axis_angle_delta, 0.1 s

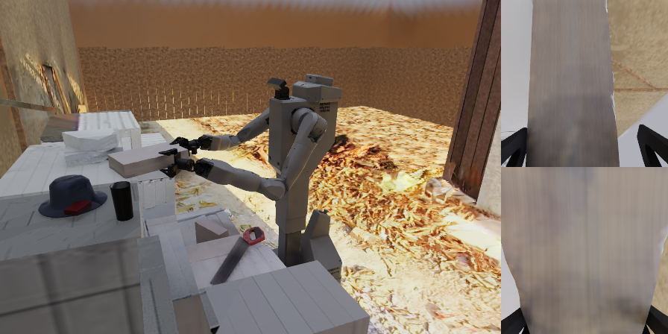R 756 -35 649, 94 33 -4, 4 2 100, 73. L 840 155 654, 83 -55 5, -4 3 100, 90. Base. Camera 1003 1763 1193, -35 -87 -34, -93 37 0

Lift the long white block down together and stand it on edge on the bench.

right position: 0.0 -0.3 0.9; rotation: 0.23 -0.89 -0.40 1.7; gripper: 3.2
left position: 1.0 0.3 0.0; rotation: 0.03 -0.24 -0.97 0.7; gripper: 9.0
base: 0.0 0.0 0.0
